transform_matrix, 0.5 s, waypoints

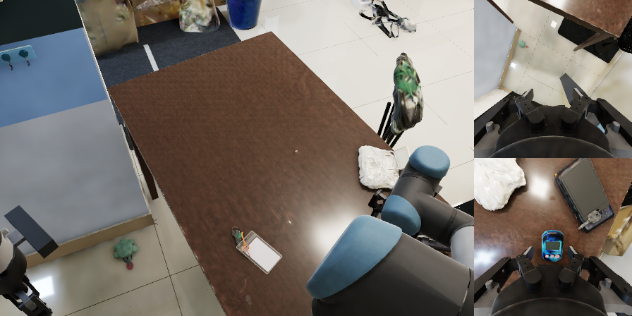R 582 -512 45, 0 -1 -100, -74 -67 0, 76. L 324 254 301, -2 2 -100, -65 -76 0, 85. Camera 103 -97 967, 61 -1 -79, -2 -100 0
right matrix: 0.673 -0.739 0.002 0.582 -0.739 -0.673 -0.009 -0.512 0.008 0.005 -1.000 0.045; gripper: 0.076
left matrix: 0.759 -0.651 -0.022 0.324 -0.650 -0.759 0.022 0.254 -0.031 -0.002 -1.000 0.301; gripper: 0.085

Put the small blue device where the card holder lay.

right matrix: 0.655 -0.756 -0.004 0.580 -0.756 -0.655 -0.005 -0.515 0.002 0.006 -1.000 0.029
